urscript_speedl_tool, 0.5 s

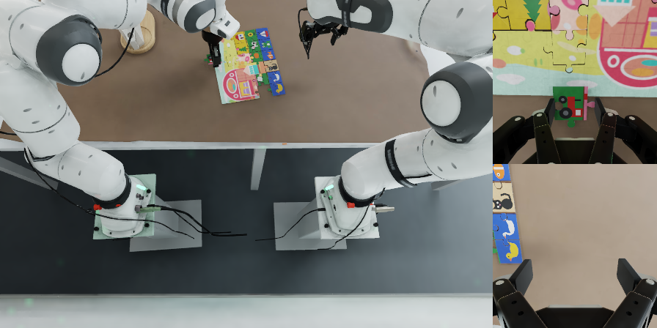R 253 765 692, 1 100 0, 98 -1 19, 87. L -109 874 726, -6 100 -1, 21 1 -98, 57. Camera 913, 1 94 33, 100 -1 0

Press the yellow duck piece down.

speedl(in_tool([0.009, 0.045, -0.034, 0.00, 0.00, 0.00]), a=5) # right
rq_move(1) # right
speedl(in_tool([0.061, 0.069, -0.005, 0.06, -0.05, 0.73]), a=5) # left
rq_move(118) # left
